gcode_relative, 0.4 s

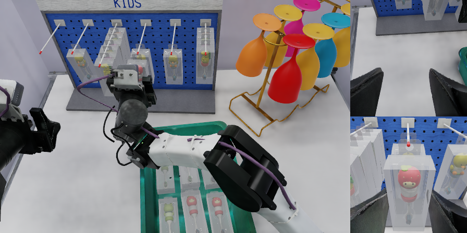R 448 130 244, 97 -6 23, -7 -100 1, 49. L 266 325 276, 96 -11 -25, -11 -99 0, 66. Camera -122 -4 751, 65 5 -76, 2 -100 -4

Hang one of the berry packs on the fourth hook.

T1 G91 G1 X0.1 Y0.4 Z0.7 A0.0 B0.0 C0.0 S34.6
T2 G91 G1 X0.0 Y0.0 Z0.0 A0.0 B0.0 C0.0 S65.7
